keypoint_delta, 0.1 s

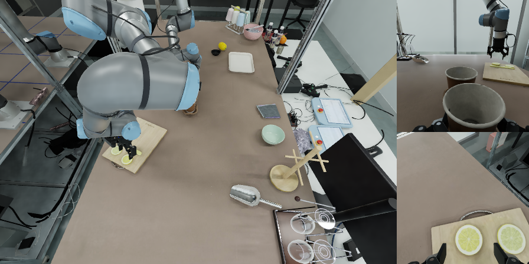R -395 845 438, -23 93 -29, -78 1 63, 84. L -55 829 910, -16 31 -94, -99 0 17, 77. Camera 914, 1 82 57, 100 -1 0

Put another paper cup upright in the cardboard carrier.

R500500500496500503503500497 L501500500494500501506500500
